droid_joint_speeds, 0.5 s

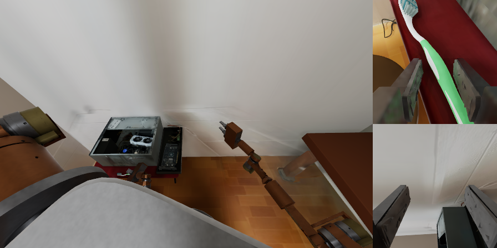R joints 135 -95 -118 -48 137 14 -29, 704 40 276, 64 76 -10, -4 -10 -99, 44. L joints 91 89 -51 -76 25 99 -146, 254 552 17, 2 73 -69, 100 -1 2, 24. Base. Head 23 49. Camera 114 22 919, 60 28 -75, 38 -92 -4

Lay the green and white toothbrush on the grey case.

[0.00, 0.00, 0.00, 0.00, 0.00, 0.00, 0.00, 0.48, 0.01, 0.00, 0.01, -0.01, -0.01, 0.01, 0.02, 0.88, 0.000, 0.000, 0.000, 0.00, 0.00]
